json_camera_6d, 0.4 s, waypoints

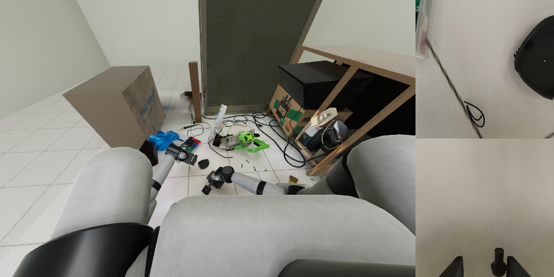R 52 306 763, 3 71 71, -76 -44 47, 24. L -119 130 769, 22 30 93, 90 31 -31, 89. Base. Camera 771, 0 -70 -71
{"right": {"position": [0.052, 0.306, 0.763], "rotation": [-0.646, 0.552, -0.528, -0.763, -0.443, 0.470], "gripper": 0.024}, "left": {"position": [-0.119, 0.130, 0.769], "rotation": [0.380, -0.903, 0.202, 0.899, 0.309, -0.309], "gripper": 0.089}, "base": [0.000, 0.000, 0.000]}

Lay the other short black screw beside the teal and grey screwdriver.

{"right": {"position": [0.051, 0.306, 0.763], "rotation": [-0.642, 0.553, -0.531, -0.766, -0.444, 0.465], "gripper": 0.010}, "left": {"position": [-0.119, 0.130, 0.769], "rotation": [0.380, -0.903, 0.202, 0.899, 0.310, -0.309], "gripper": 0.090}, "base": [0.000, 0.000, 0.000]}
